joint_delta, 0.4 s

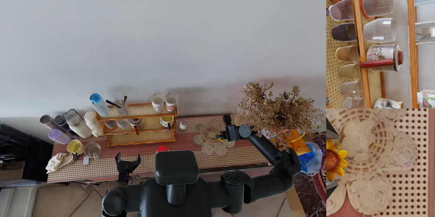R joints -36 -76 56 -100 -112 56 -35, 364 -395 276, 17 2 -99, 6 -100 -1, 64. L joints 71 9 7 -148 7 2 -2, 250 237 409, 95 -12 -29, -13 -99 -2, 107. Camera 6 55 1490, 44 -3 -90, -4 -100 1

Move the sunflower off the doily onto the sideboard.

R549402513437532440576479
